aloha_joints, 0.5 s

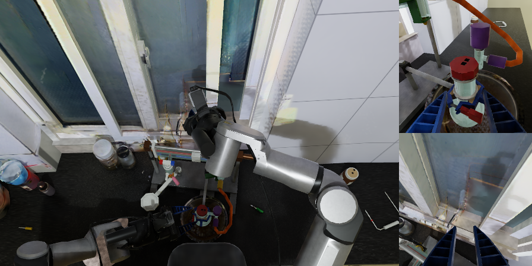R joints -121 -56 82 -94 -76 60 -36, 561 -9 451, 75 25 -61, 37 -93 8, 23. L joints -38 69 -80 -114 47 -18 92, 307 21 134, 34 -91 -26, -94 -35 0, 47. Camera 45 -24 1316, 45 1 -89, -1 -100 -2
[-0.668, 1.205, -1.396, -1.982, 0.817, -0.321, 1.609, 0.46, -2.112, -0.971, 1.432, -1.643, -1.323, 1.055, -0.628, 0.23]

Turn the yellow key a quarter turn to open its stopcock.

[-0.668, 1.205, -1.396, -1.982, 0.817, -0.321, 1.609, 0.48, -2.063, -0.861, 1.451, -1.323, -1.812, 1.483, -0.598, 0.23]
